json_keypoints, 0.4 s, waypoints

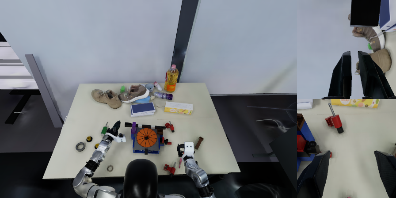R 317 -225 129, 89 9 -44, 10 -99 0, 56. L 411 172 170, 95 -33 0, 1 2 -100, 10. Camera -84 -17 987, 66 2 -75, 7 -100 3
{"right": {"points": [209.5, -236.1, 182.2, 312.7, -187.2, 129.2, 320.5, -262.7, 129.1]}, "left": {"points": [298.0, 211.5, 170.3, 411.5, 172.6, 155.6, 411.3, 172.0, 185.3]}}

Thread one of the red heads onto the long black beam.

{"right": {"points": [209.5, -236.0, 182.0, 312.6, -186.7, 129.0, 320.4, -263.0, 128.9]}, "left": {"points": [295.5, 185.5, 169.9, 408.4, 145.4, 153.9, 408.7, 145.1, 183.1]}}
